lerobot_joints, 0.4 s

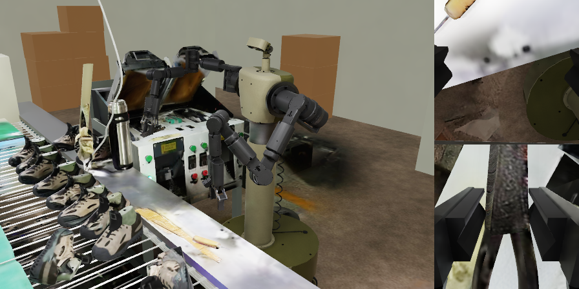R joints 4 32 -5 -75 101 72 -27, 506 -479 195, 25 23 -94, 67 -74 0, 32. L joints -124 -80 111 -111 -34 139 -39, 399 406 149, -4 -3 -100, 0 -100 3, 78. Camera 863 1675 897, -32 -88 -34, -94 34 0
{"right_j1.pos": 4.0, "right_j2.pos": 31.8, "right_j3.pos": -4.5, "right_j4.pos": -74.7, "right_j5.pos": 101.4, "right_j6.pos": 71.7, "right_j7.pos": -27.3, "right_grip.pos": 42, "left_j1.pos": -124.5, "left_j2.pos": -79.9, "left_j3.pos": 111.3, "left_j4.pos": -111.4, "left_j5.pos": -34.5, "left_j6.pos": 138.5, "left_j7.pos": -39.2, "left_grip.pos": 100}

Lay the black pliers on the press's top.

{"right_j1.pos": 1.2, "right_j2.pos": 32.0, "right_j3.pos": -5.3, "right_j4.pos": -74.8, "right_j5.pos": 100.8, "right_j6.pos": 68.5, "right_j7.pos": -27.5, "right_grip.pos": 0, "left_j1.pos": -124.5, "left_j2.pos": -79.9, "left_j3.pos": 111.3, "left_j4.pos": -111.4, "left_j5.pos": -34.5, "left_j6.pos": 138.5, "left_j7.pos": -39.2, "left_grip.pos": 100}
